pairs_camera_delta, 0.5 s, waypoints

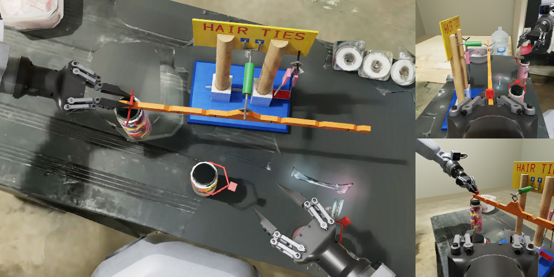R 104 103 863, -67 -61 44, 72 -67 16, 58. L -142 -67 901, 91 19 38, -11 97 -22, 15. Camera 1134, 0 -22 -98

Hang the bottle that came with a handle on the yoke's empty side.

R: position x=+0 y=+0 z=+0 grip=+1 | L: position x=+0 y=+2 z=+5 rotation rx=-0.3 ry=-0.1 rz=-0.2 grip=-15
